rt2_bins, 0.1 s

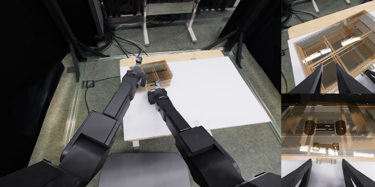R 615 -55 40, 83 22 -51, 25 -97 0, 55. L 654 28 139, 72 -21 -66, -28 -96 0, 25. Base. Camera 218 24 689, 50 0 -86, 0 -100 0

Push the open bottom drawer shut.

0 127 127 127 126 133 128 115 128 128 128 128 128 128 191 128 128 128
